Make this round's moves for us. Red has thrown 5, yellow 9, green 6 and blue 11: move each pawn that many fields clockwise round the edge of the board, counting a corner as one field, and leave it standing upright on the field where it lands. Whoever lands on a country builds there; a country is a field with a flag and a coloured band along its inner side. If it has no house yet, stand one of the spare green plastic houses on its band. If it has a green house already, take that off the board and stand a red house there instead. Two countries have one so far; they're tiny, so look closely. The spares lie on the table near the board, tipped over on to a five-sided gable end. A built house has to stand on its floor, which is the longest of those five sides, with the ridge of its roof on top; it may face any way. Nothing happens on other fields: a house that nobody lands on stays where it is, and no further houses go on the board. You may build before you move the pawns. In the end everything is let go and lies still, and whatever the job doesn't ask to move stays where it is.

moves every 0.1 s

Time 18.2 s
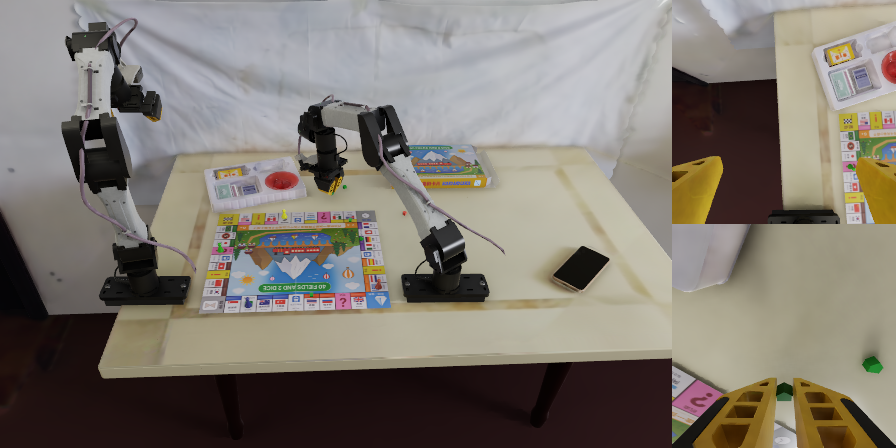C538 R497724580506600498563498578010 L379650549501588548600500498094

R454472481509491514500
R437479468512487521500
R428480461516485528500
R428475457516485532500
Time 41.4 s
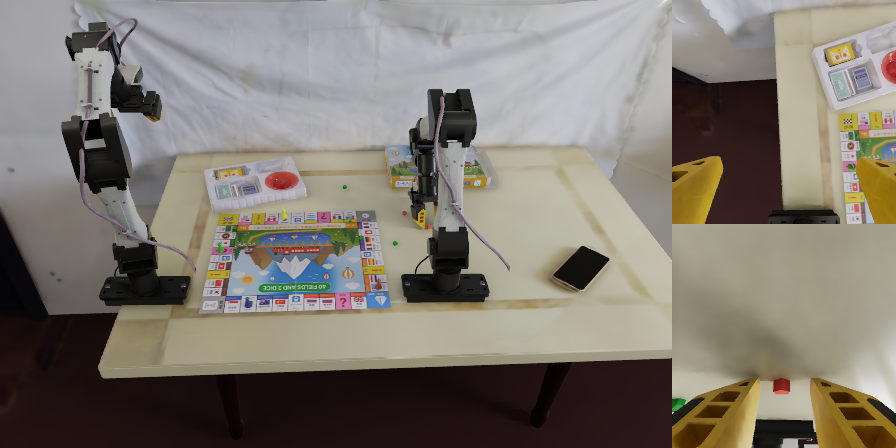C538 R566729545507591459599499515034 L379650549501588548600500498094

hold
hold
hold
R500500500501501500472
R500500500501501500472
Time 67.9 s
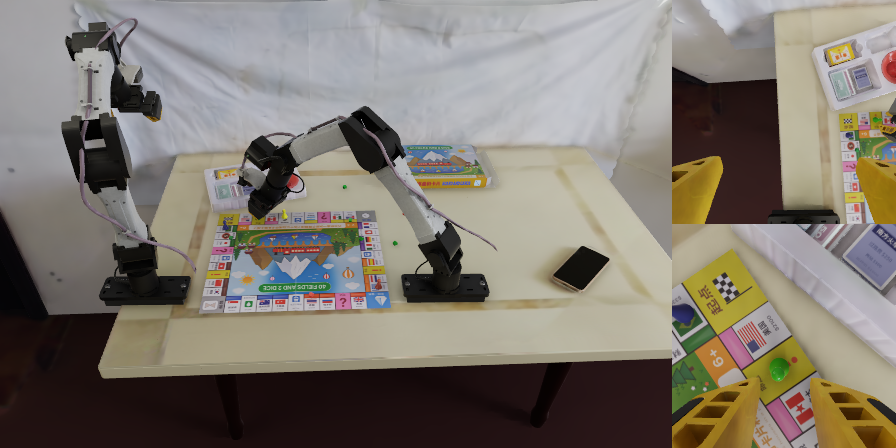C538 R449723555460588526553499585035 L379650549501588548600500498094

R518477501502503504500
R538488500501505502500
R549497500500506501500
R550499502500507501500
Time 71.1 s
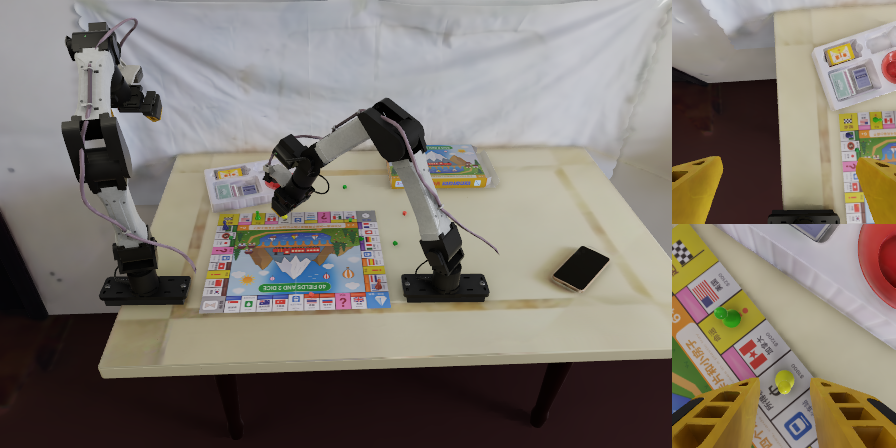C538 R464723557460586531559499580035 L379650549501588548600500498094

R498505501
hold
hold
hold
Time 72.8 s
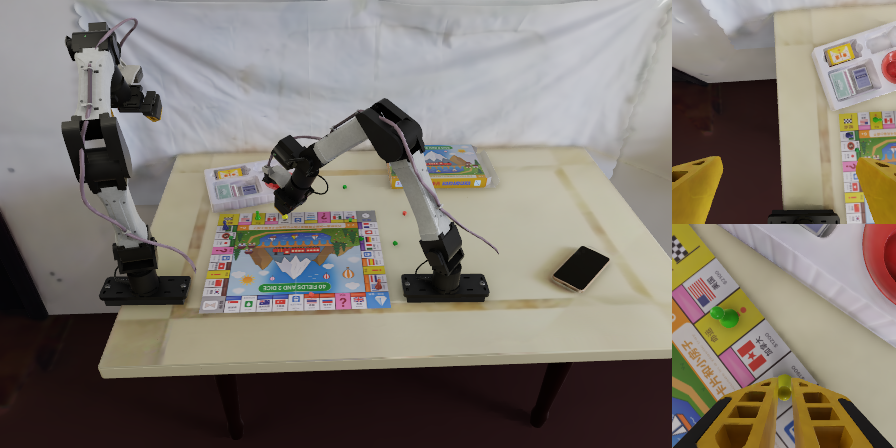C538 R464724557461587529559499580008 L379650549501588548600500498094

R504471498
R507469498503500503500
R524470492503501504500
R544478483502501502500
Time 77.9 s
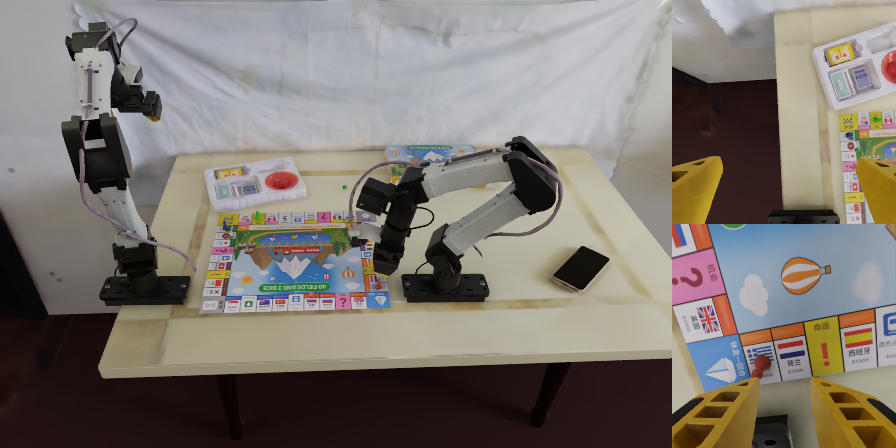C538 R527721491478598500512503599035 L379650549501588548600500498094

R495493479504495495500
R494493491504500497500
R495493500504503499500
R494493503504503500500
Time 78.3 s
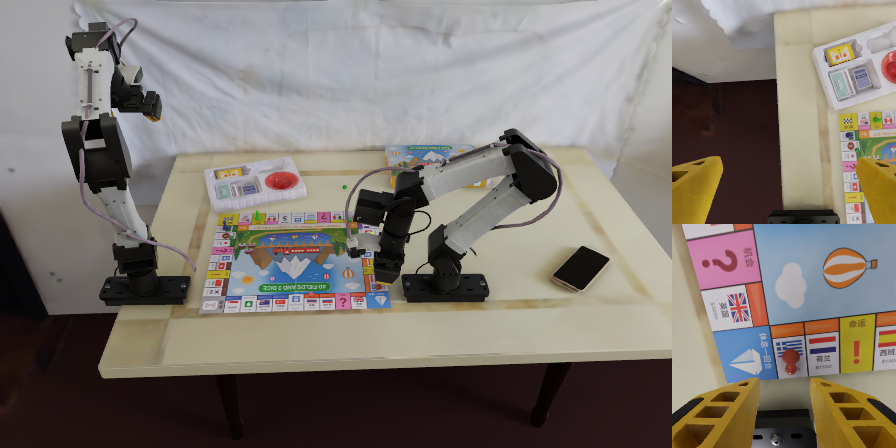C538 R527721486482598499508502600035 L379650549501588548600500498094

R494493505504503501500
R494493505503502501500
R494493504503501501500
R494492504503501501500
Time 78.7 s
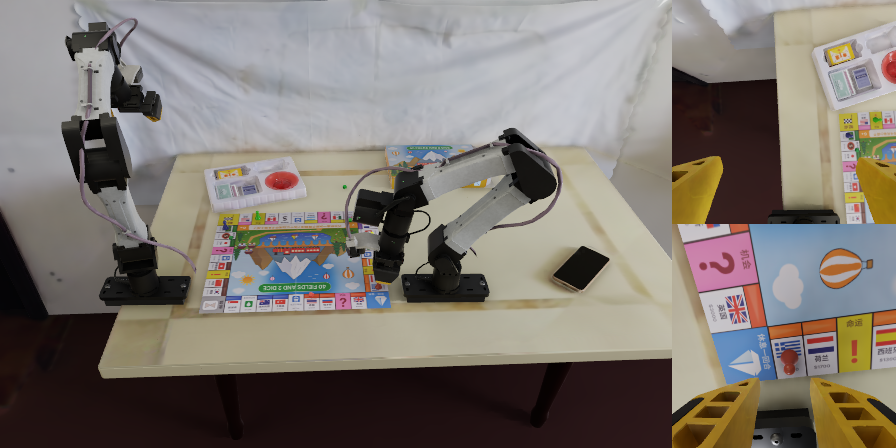C538 R526720486482598500509501600035 L379650549501588548600500498094

R495494503503501500500
R497497502
R499499501
hold
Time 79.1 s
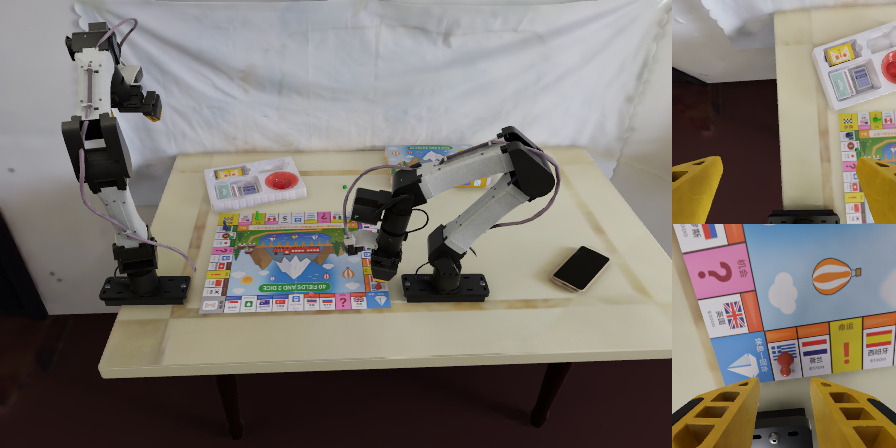C538 R526719487483598503510499599035 L379650549501588548600500498094

hold
hold
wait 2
R500506500
R500513500
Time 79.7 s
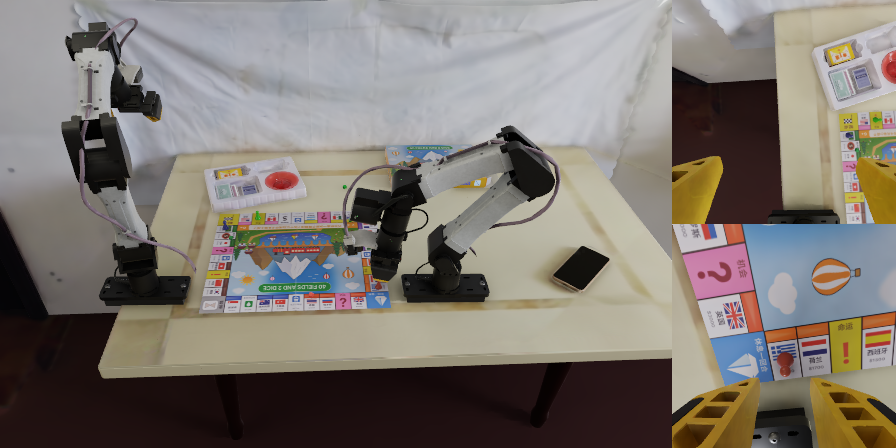C538 R525719487482598503510499599035 L379650549501588548600500498094

R500517500
R505522499
R509520499
R509516499
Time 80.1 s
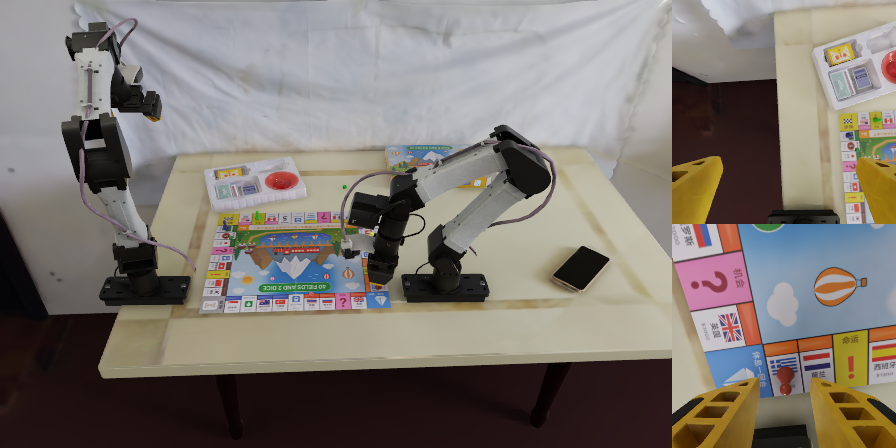C538 R524722487481598503510499599035 L379650549501588548600500498094

R508512499
R508510499
R508509499
R507509499
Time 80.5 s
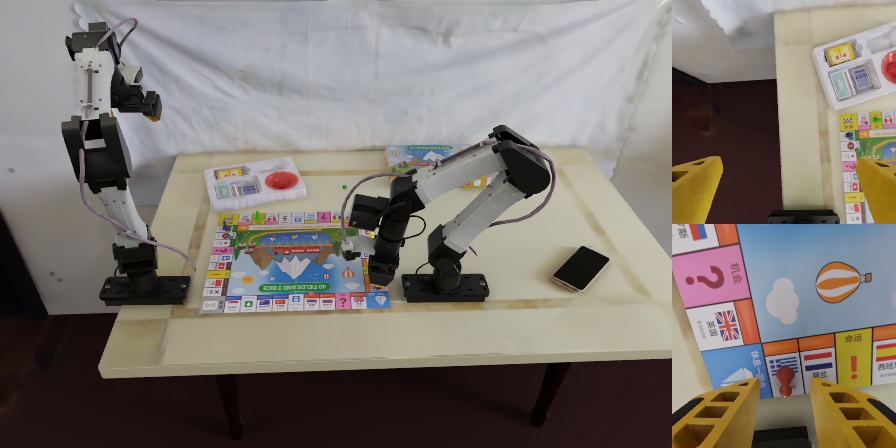C538 R524724487482598503510499599035 L379650549501588548600500498094

R505507499
R503504500
R502502500
hold
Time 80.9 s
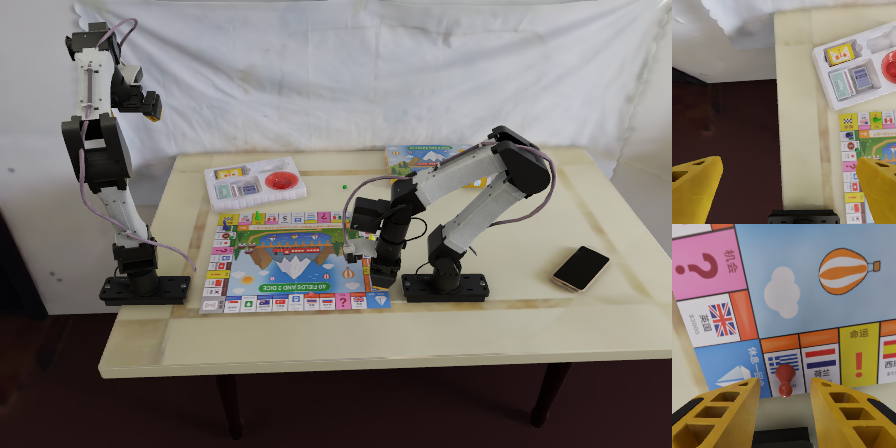C538 R525725487483598503510499599035 L379650549501588548600500498094

hold
hold
R500500500500500501471
R500500500500500501471
R500499500500500501488
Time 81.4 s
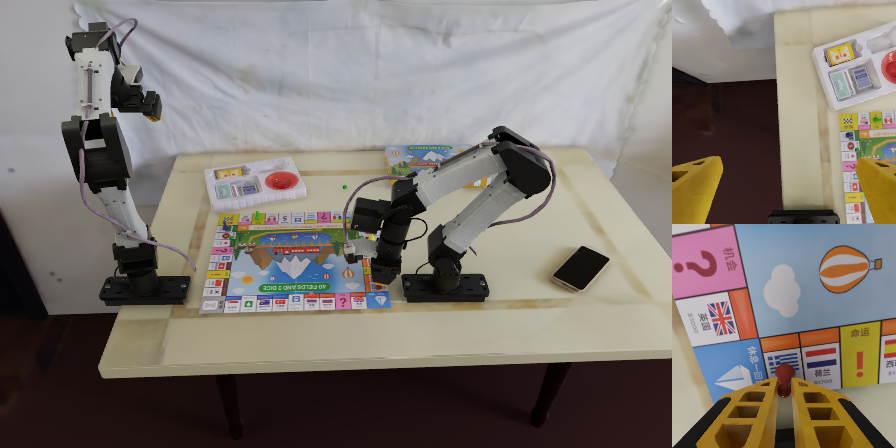C538 R526725487483598503510499599008 L379650549501588548600500498094

hold
hold
hold
R500496500
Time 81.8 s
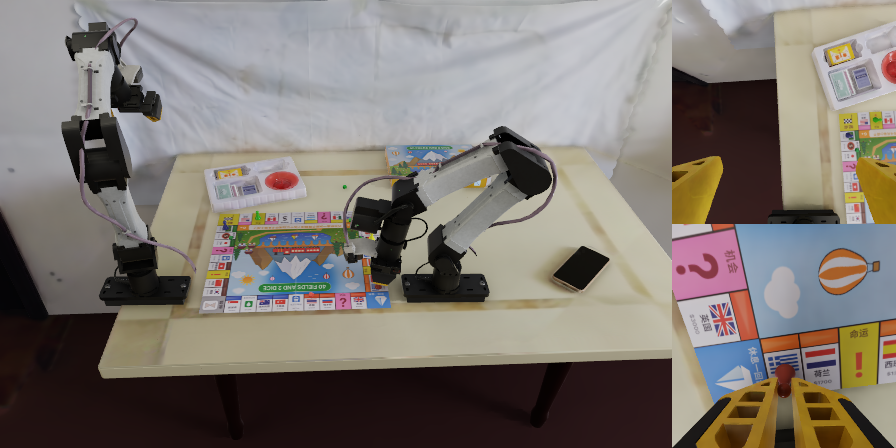C538 R525725487482598503510499599008 L379650549501588548600500498094

R500492500
R499481500
R496470500
R483469498500503503500
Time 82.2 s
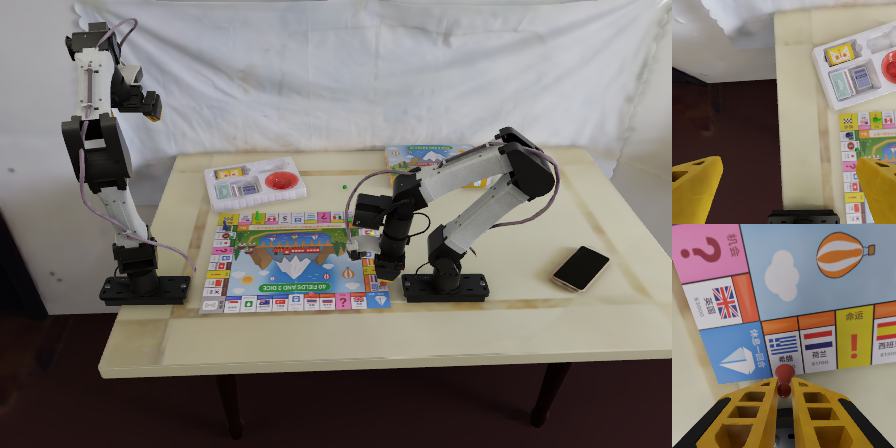C538 R527721487485599503510499599008 L379650549501588548600500498094

R474476496500506504500
R459486489500516502500
R445492484500525501500
R428493480500534502500
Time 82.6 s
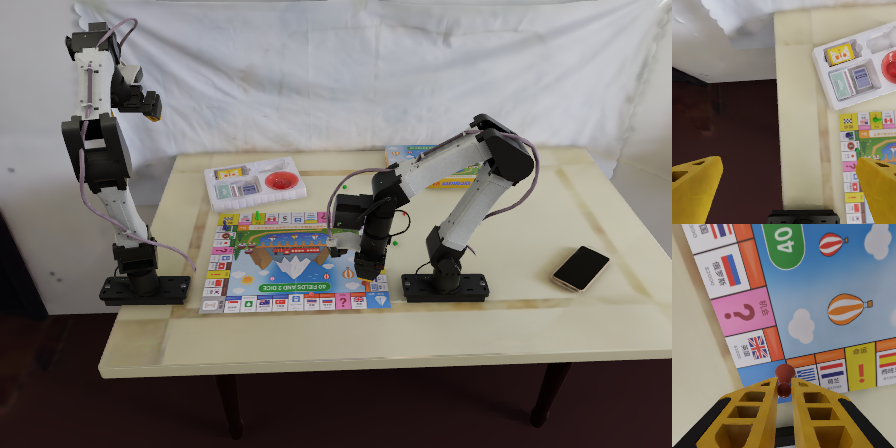C538 R514718482486599504521499598008 L379650549501588548600500498094

R422493478500541503500
R425496480500541504500
R432500482501539504500
R453508489501530504500
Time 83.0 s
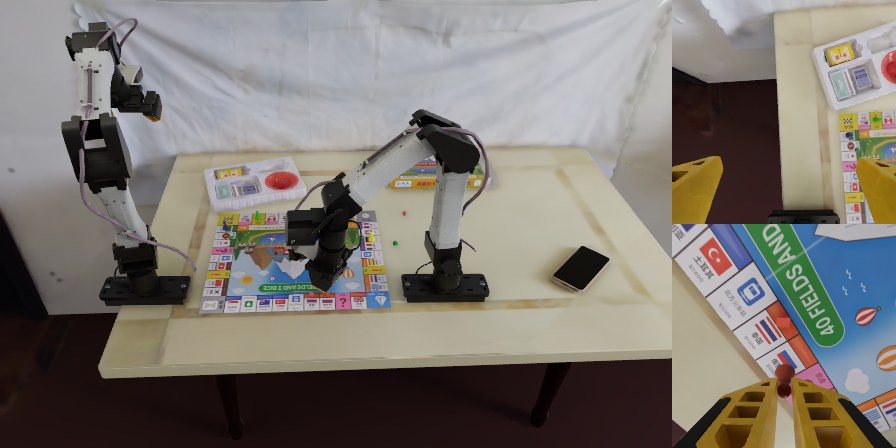C538 R492719475488599509553499585008 L379650549501588548600500498094

R468515493501522504500
R484513498502513503500
R489509499502508502500
R491504500502504502500
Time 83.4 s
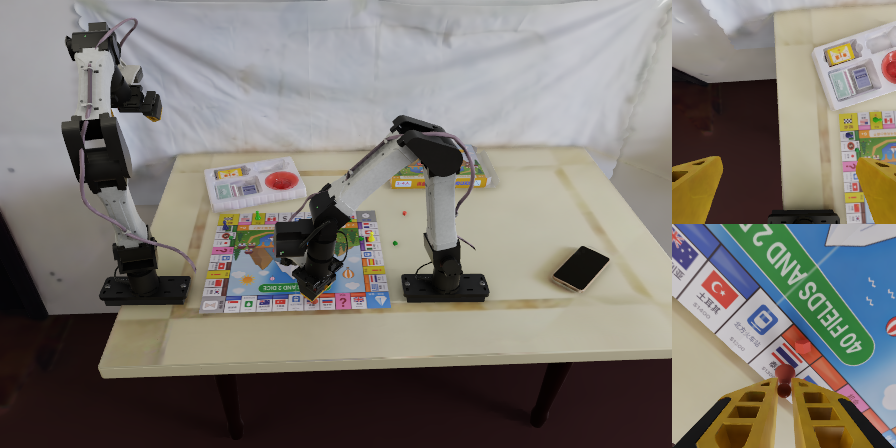C538 R488724474488599510564500577008 L379650549501588548600500498094

R493503500502503501500
R495503500
R495502500
R495501500
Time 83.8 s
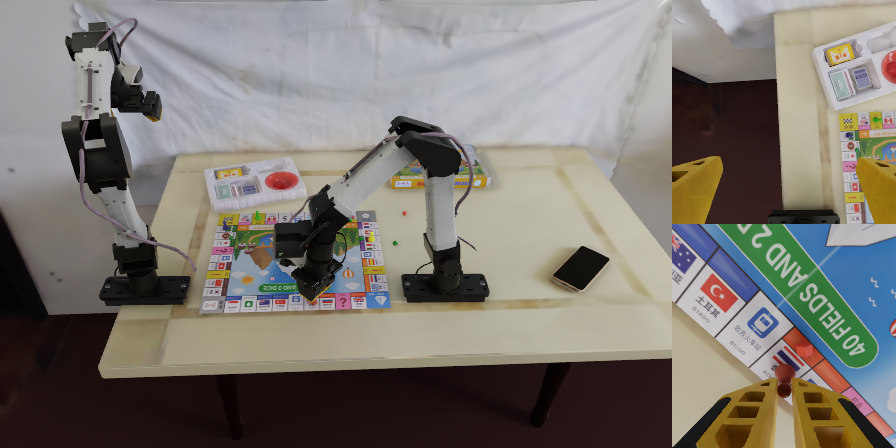C538 R487724474488599510565500576008 L379650549501588548600500498094

R495501500
R495501500
R495500500
R494498500
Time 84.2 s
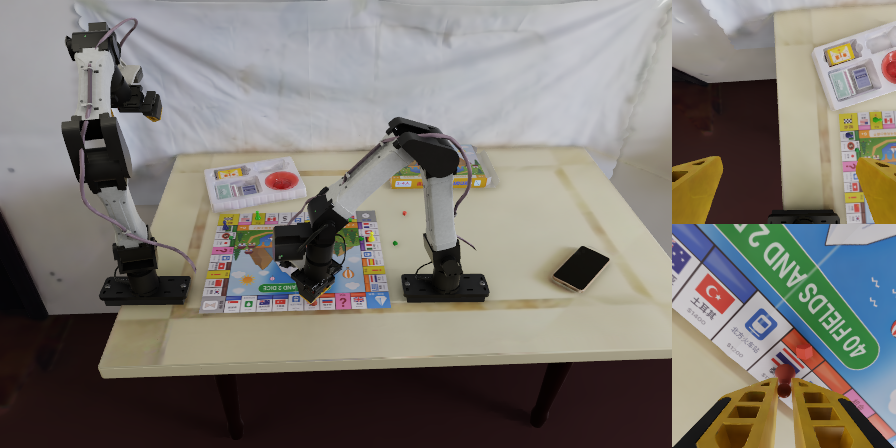C538 R487725474488599512565499576008 L379650549501588548600500498094

R495498500
R497498499
hold
hold
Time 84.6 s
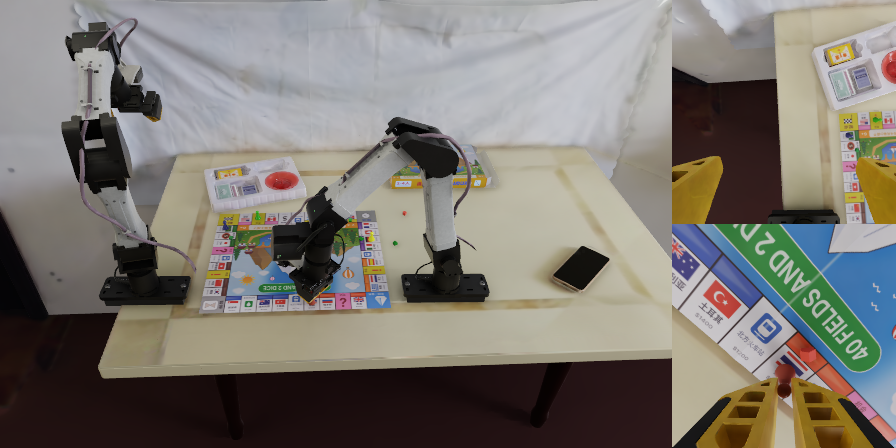C538 R486725474487598513566499575008 L379650549501588548600500498094

hold
hold
R500500500500499500527
R500500500500499500527
R500500500500500500516
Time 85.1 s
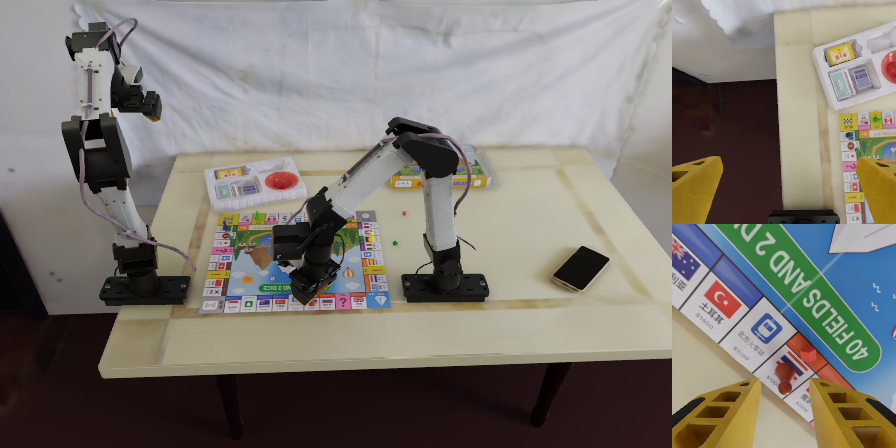C538 R486725474487598513566499575034 L379650549501588548600500498094

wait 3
R500497500
R500494500
R500486500
R502479500
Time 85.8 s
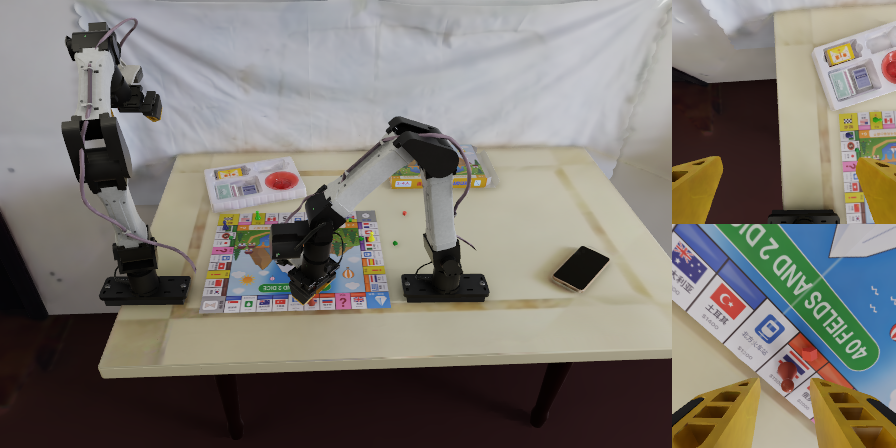C538 R486723474488598513566498575034 L379650549501588548600500498094

R502476503500499501500
R500474506500498504500
R502463516502495506518
R506453526504492507518
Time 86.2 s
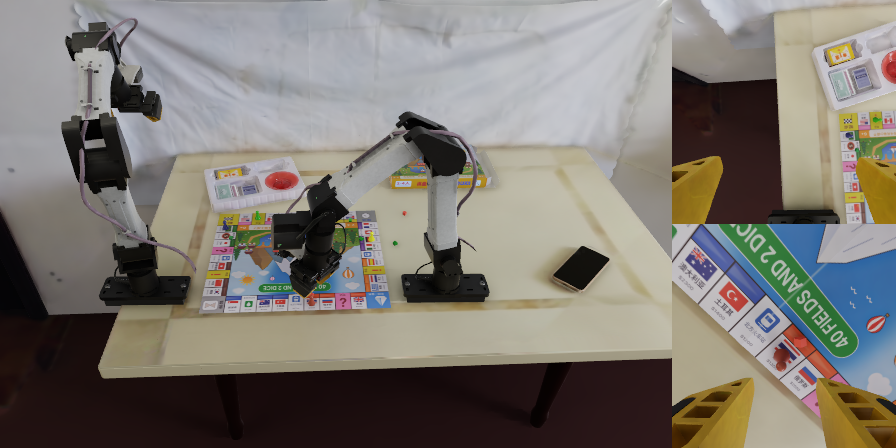C538 R487718474488598513564498577043 L379650549501588548600500498094

R508439538505489510528
R508431545507486511520
R510428548508484511528
R511429547508482511520
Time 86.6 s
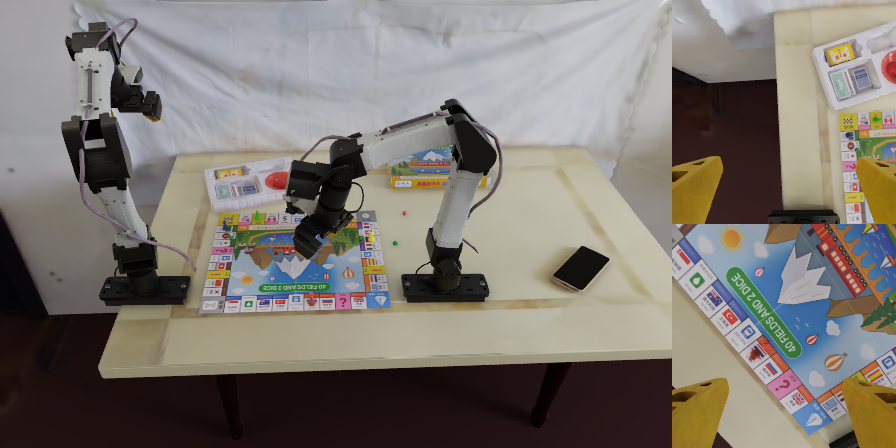C538 R490695489475595516556500583085 L379650549501588548600500498094

R512431546508481511513
R513433543507480510500
R512442534505480509500
R510451525504481508500
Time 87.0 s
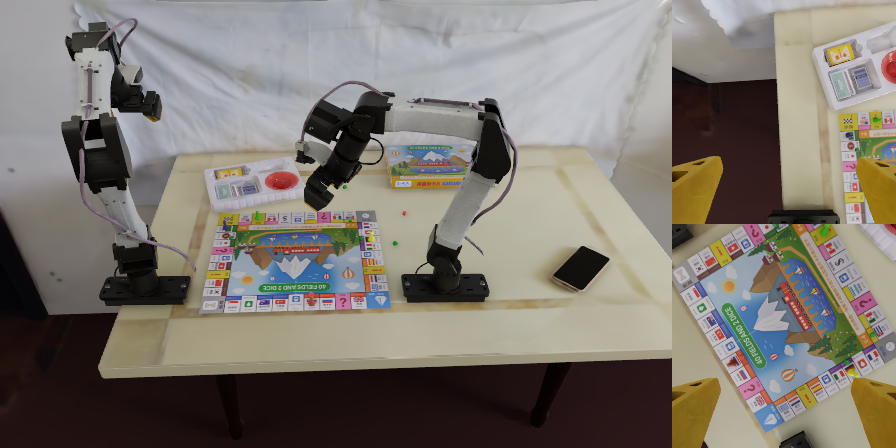C538 R494673506463590521546498589093 L379650549501588548600500498094

R508468512502484505500
R506480504500487503500
R504490498498491502500
R503494496498494502500
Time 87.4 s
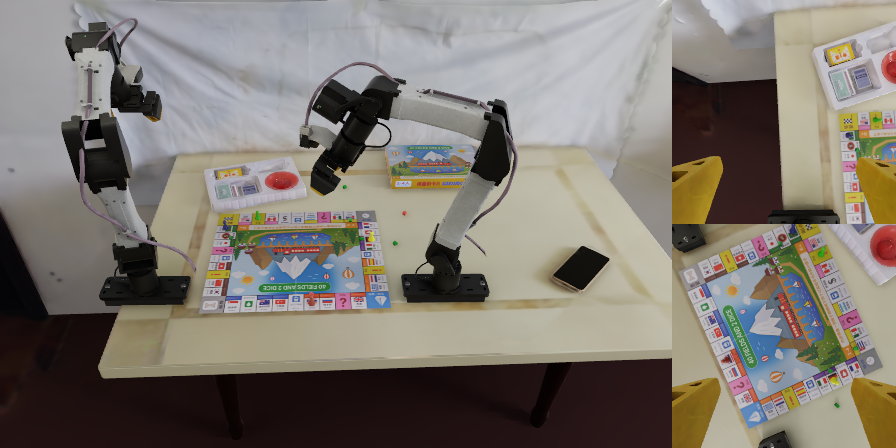C538 R494667509459589519537497593093 L379650549501588548600500498094

R503496495498496502500
R504496496498497502500
R504497496497498502500
R504496496497498502500
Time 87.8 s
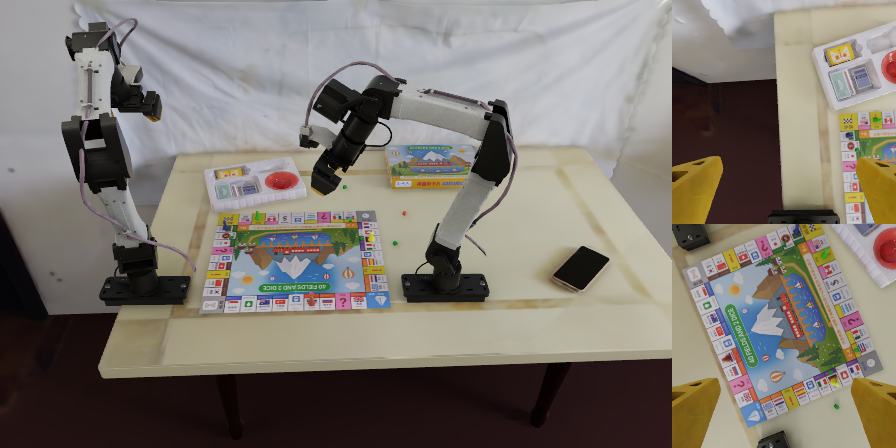C538 R494667509458589518535497594093 L379650549501588548600500498094

R503497497
R502498498
hold
hold
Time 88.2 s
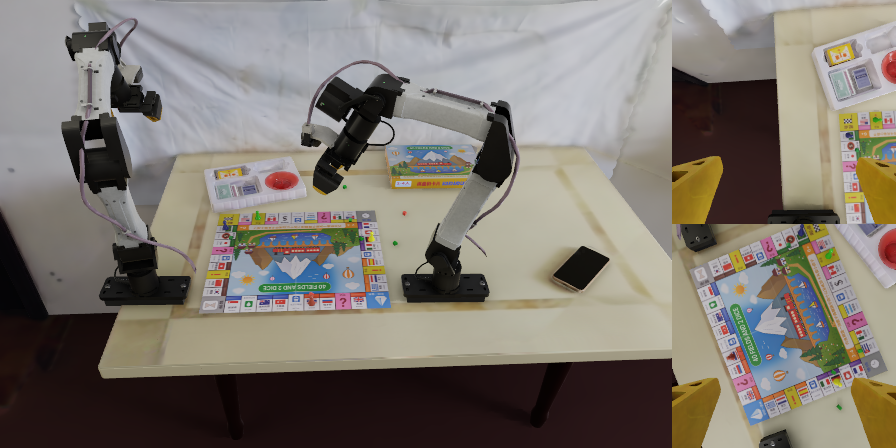C538 R495666508456589516534500594093 L379650549501588548600500498094

hold
hold
R498502501
R495504502
R481516508501499500489
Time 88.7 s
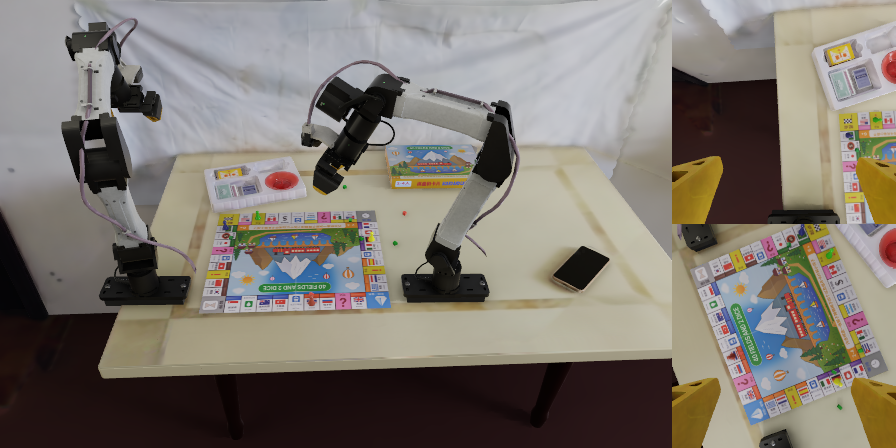C538 R494666508455588516533500594091 L379650549501588548600500498094

R468527514501499500489
R454547519500498498479
R449563521498497495484
R446568521498496494477
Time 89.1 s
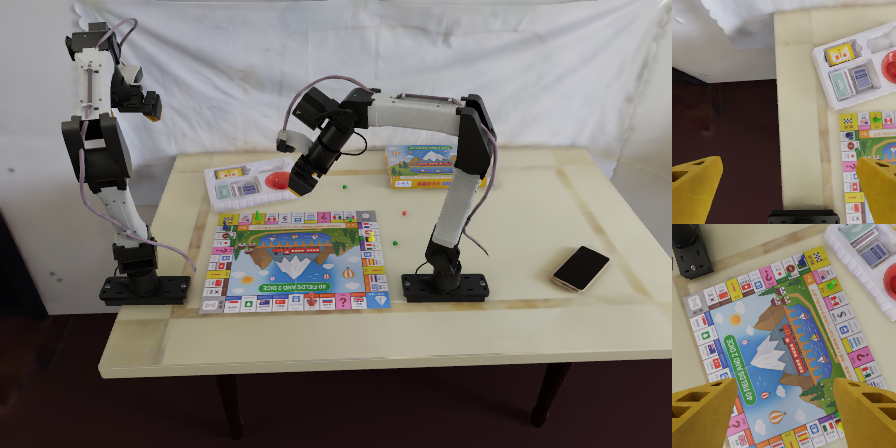C538 R477676516451585517532499595064 L379650549501588548600500498094

R447568521498496494484
R446566521499496496477
R444562522499496497484
R441556523500496499491
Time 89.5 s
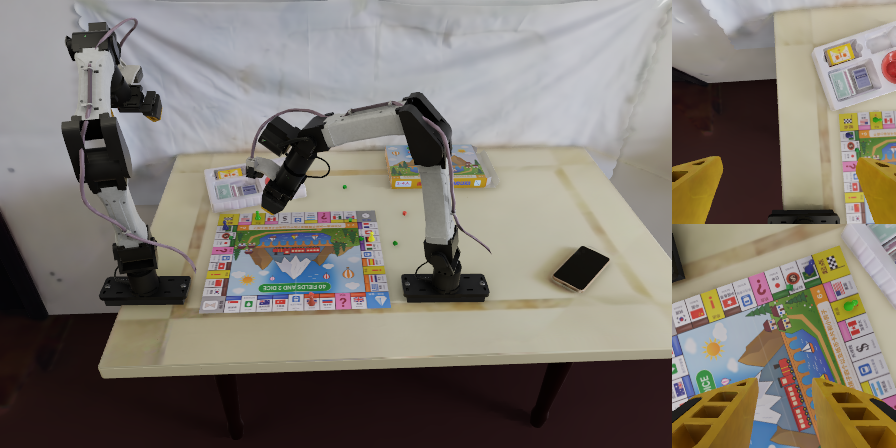C538 R458697523453587515528499596037 L379650549501588548600500498094

R438553524500496501500
R443552522500496501500
R447551520500496500500
R462544514500497499500
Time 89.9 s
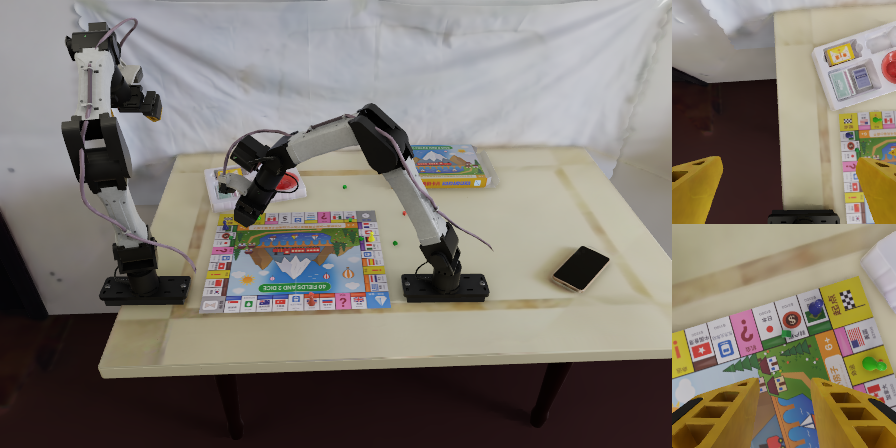C538 R439713531451586513525499597036 L379650549501588548600500498094

R473538510
R486527505
R492519502
R496513501
